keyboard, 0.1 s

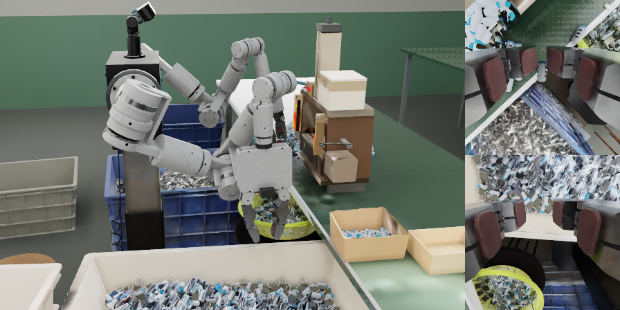R 98 751 1348, 3 100 -2, -99 3 -16, 51. L 197 723 2025, 22 96 -14, -56 0 -83, 17. Camera 769, 0 34 94, 100 0 0

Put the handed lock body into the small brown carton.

R> z2 L> d1 r3 s7 k1 q1 x1
